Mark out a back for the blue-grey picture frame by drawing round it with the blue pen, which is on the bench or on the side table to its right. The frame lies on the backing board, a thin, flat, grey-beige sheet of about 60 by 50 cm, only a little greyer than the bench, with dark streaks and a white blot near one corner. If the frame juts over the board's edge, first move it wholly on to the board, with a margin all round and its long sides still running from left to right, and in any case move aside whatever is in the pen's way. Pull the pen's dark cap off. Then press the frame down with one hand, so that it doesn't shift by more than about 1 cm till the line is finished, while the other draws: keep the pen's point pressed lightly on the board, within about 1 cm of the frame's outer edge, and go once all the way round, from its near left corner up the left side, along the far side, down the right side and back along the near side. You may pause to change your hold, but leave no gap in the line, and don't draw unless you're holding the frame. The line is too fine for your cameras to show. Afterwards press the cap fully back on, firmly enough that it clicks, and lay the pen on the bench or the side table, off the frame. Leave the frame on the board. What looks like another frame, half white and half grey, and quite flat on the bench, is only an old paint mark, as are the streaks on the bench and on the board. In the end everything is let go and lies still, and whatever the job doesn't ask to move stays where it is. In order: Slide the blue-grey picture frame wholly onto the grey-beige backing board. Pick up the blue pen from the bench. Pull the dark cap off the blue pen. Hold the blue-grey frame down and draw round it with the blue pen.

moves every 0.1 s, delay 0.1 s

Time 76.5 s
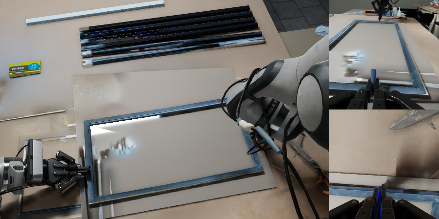C556 R570735383491599512517514403009e567579307 L442736355590539519521500402009e368628255

R505503482 L499506501
R505505483 L499506501
R505504483 L499506501
R505503482 L499506501
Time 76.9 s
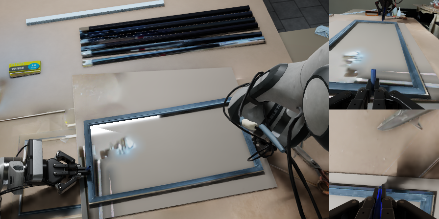C556 R571735377490599513517514403009e567578305 L442736355590539519521500402009e368628255

R505501481 L499506501
R505499482 L499506501
R506497481 L499506501
R507498478 L499506501
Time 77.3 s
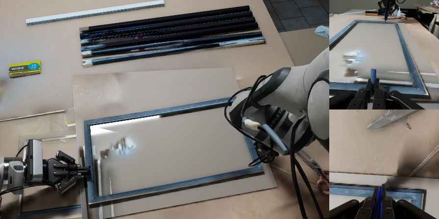C556 R572735372490599512517513402009e568577303 L442736355590539519521500402009e368628255

R504499487 L499506501
R503502490 L499506501
R504501488 L499506501
R504499488 L499506501
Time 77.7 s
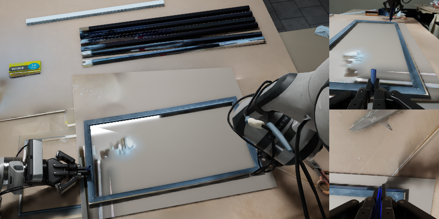C556 R574735365491599511517513402009e569575299 L442736355590539519521500402009e368628255

R504500487500501499491 L499506501
R504501488499501499491 L499506501
R503500488498493498491 L499506501
R504501486498486497491 L499506501
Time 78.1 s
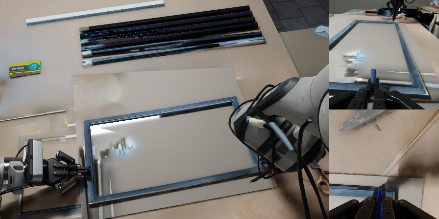C556 R574735360491599511519512403009e569574297 L442736355590539519521500402009e368628255

R505502485498485497491 L499506501
R505501488499487498491 L499506501
R504501490498490499491 L499506501
R503501490498492499491 L499506501
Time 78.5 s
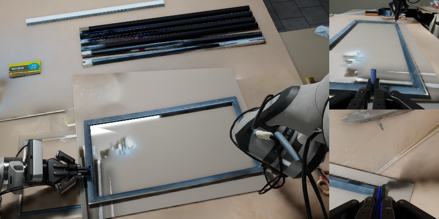C556 R575735356493599507539510408009e569573295 L442736355590539519521500402009e368628255

R503501491499492499491 L499506501
R502500491499491498491 L499506501
R503501491499492499491 L499506501
R502501494500474498491 L499506501
